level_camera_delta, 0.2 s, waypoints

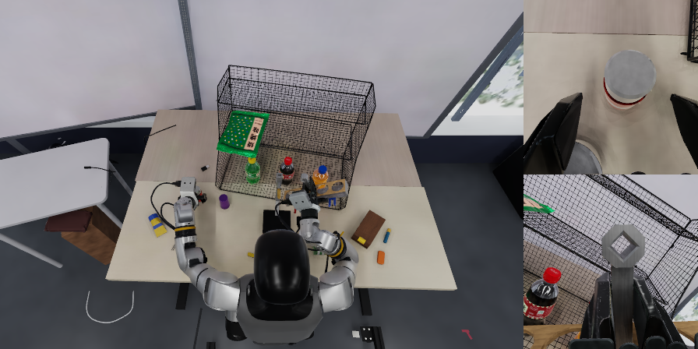R 142 767 488, 5 -10 99, 85 -51 -10, 12. L -260 971 549, 2 72 70, 100 -1 -2, 67. Camera 1027, 0 83 55, 100 1 0

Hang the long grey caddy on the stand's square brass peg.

R463534482510496527488 L500500500500500500499
